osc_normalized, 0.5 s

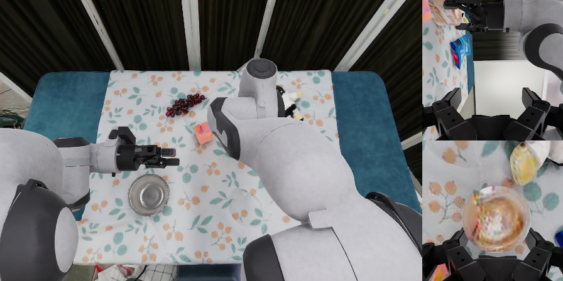R 625 -95 55, 0 -3 -100, -41 -91 2, 79. L 455 118 179, 8 -100 -1, 0 -1 100, 85. Camera 253 5 865, 36 2 -93, 7 -100 0

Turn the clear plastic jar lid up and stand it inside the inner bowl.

[0.002, 0.001, 0.002, 0.007, -0.001, 0.001, 0.08, 0.000, 0.000, 0.000, 0.000, 0.000, 0.000, -1.00]
